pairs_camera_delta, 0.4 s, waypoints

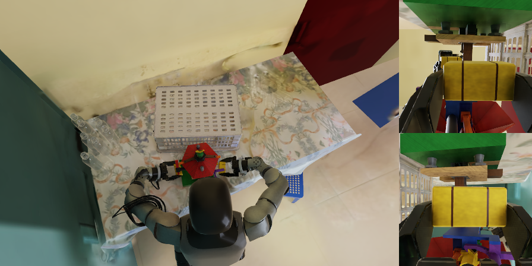R 105 165 1101, -88 17 45, -6 89 -45, 56. L -103 174 1103, 88 -4 48, -27 -86 42, 56. Camera 1163, 0 -43 -90

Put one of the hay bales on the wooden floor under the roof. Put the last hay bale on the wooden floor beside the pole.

R: position x=-4 y=+6 z=+7 rotation rx=+0.4 ry=+0.2 rz=-1.3 grip=-41 | L: position x=+7 y=+9 z=+4 rotation rx=-0.4 ry=+0.2 rz=+2.0 grip=-41
